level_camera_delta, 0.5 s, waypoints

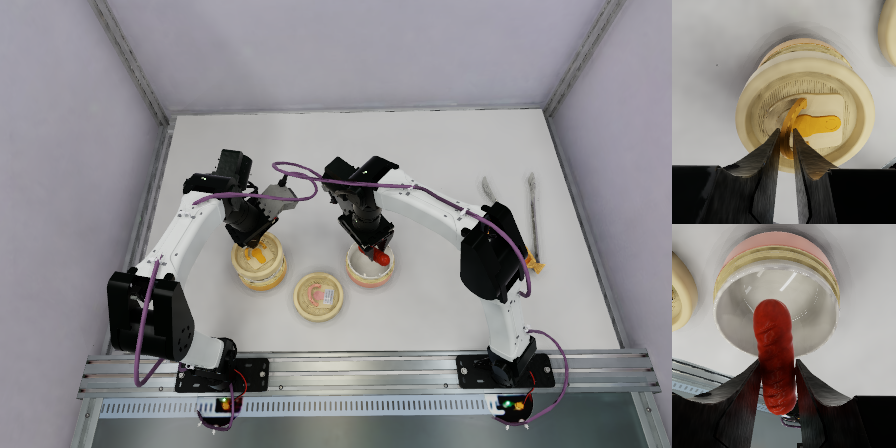R 65 869 420, -1 100 3, 81 -1 59, 27. L -205 852 439, 28 94 18, 55 0 -84, 9. Camera 968, -2 87 49, 100 2 0

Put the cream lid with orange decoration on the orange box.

R496550505504500504481 L500527499499499500491
